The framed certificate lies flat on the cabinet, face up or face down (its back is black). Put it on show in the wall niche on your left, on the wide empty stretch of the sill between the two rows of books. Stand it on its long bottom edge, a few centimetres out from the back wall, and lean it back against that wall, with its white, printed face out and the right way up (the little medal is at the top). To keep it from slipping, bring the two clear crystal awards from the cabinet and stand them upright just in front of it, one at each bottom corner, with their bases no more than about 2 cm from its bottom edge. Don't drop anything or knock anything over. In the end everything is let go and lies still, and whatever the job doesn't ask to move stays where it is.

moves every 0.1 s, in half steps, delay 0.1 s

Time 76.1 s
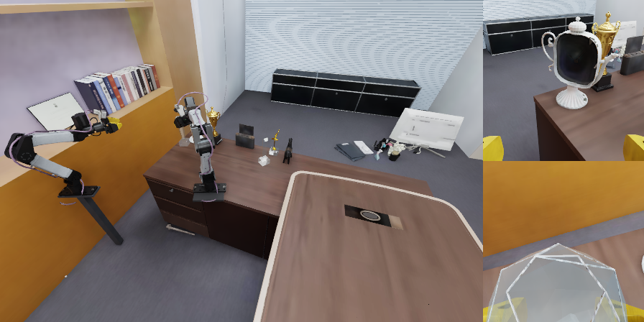C540 R396656532430556544556506583038 L307652531582505558558497418067

R400390471528458522500 L592486464509546496500
R402390470529458524500 L589490460509546496500
R405392464529458524500 L587494457509548496500
R407392460527458525500 L585496454508548497500
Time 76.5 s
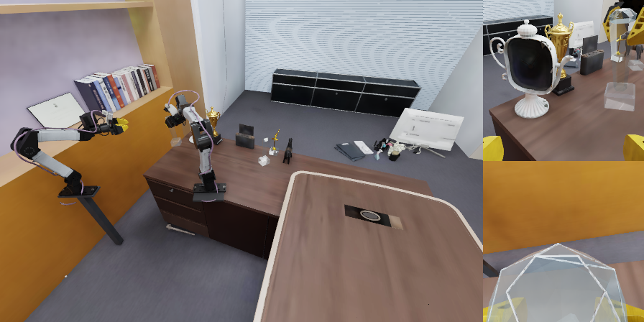C540 R383654528423556531541506591038 L321653526592504538538497408067

R406392455525458526500 L582496451508548497500
R408392451524458527500 L580496447509548496500
R435398465524466527500 L557494463507534495500
R442400465522468529500 L548498464507532495500
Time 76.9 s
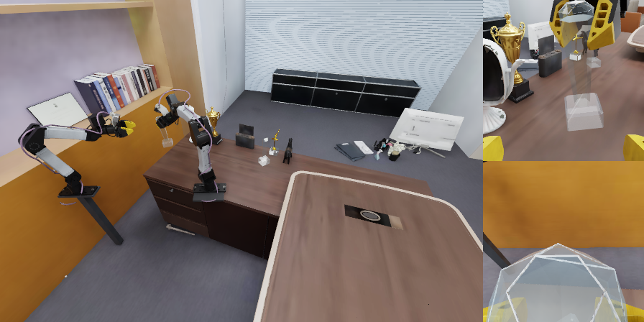C540 R370652522419555519526506596038 L333655518598503517517497402067

R446402467521472527500 L545496467507530495500
R443400466522472529500 L548498464507532495500
R452400470522474529500 L538498474505524497500
R459402472520476530500 L523494487505516497500
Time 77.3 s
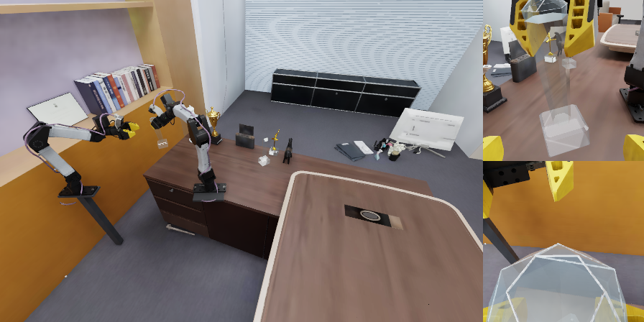C540 R363652518417555511518506598038 L339657513600502504504498400067

R464400476520478530500 L512490496505508497500
R463402477520478530500 L510490500503506498500
R463402474520478530500 L511492502503506498500
R466402475520478530500 L511492502502506499500
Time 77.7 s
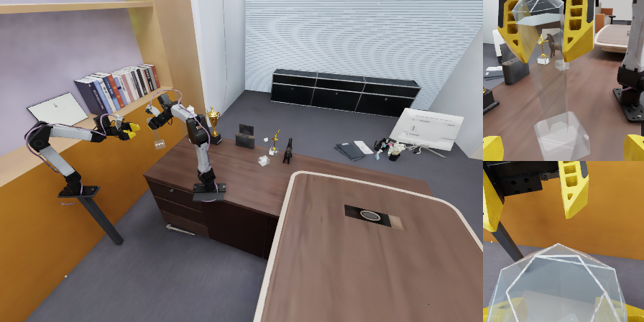C540 R360651516417555508513506599038 L340657512600501501501499400067

R469402475520480530500 L508496502
R470402477519480531500 L504500499
R470402477519480531500 L503502498
R475404481519482531500
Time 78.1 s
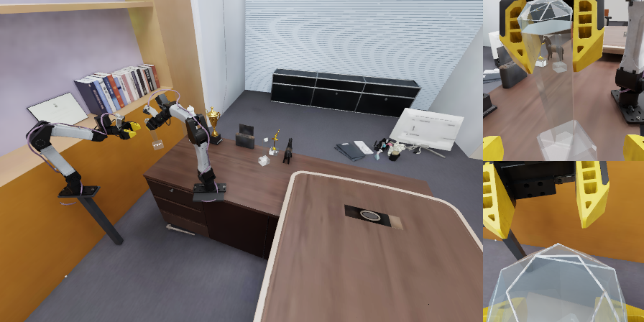C540 R357651514417555505510506599038 L341656512600501499499500400067

R477404484519482531500
R481404486519484531500
R482404488519484531500
R482402488519484531500
R482402488519486531500
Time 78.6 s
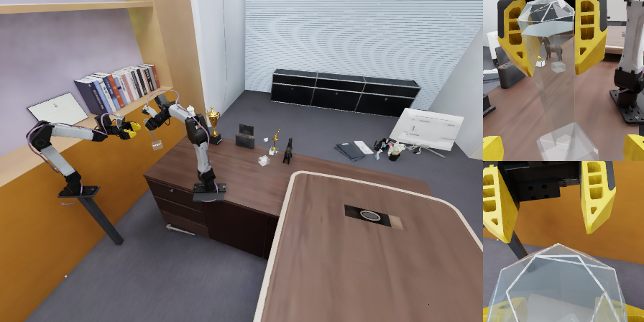C540 R356651513416555504509506599038 L342656512600501498498500400067

R485410489516486527500
R487430492513488523500
R491452494510492518500
R493470497508496512500
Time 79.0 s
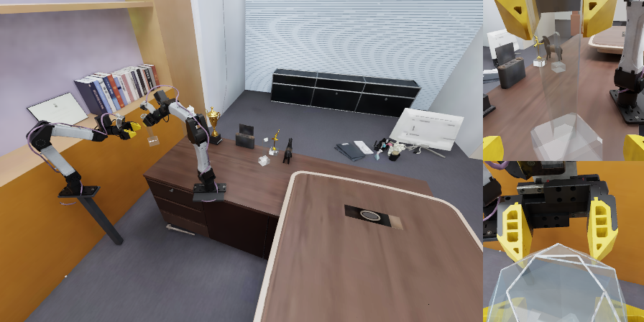C540 R355642512412547502503502600038 L342656512600501498498500400067

R498484501505500507500
R501490502
R503494501
R503496501
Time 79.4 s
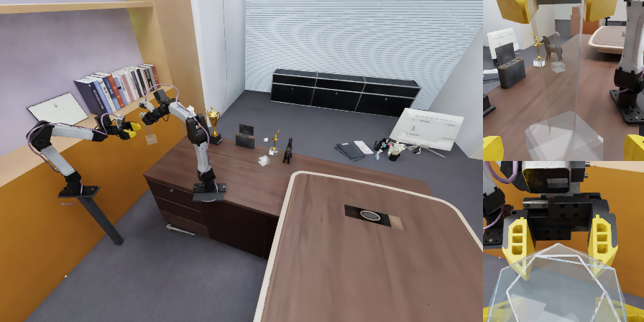C540 R354640512410544501501500600038 L342656512600501498498500400067

R503498501
R504498499
R504500499
hold
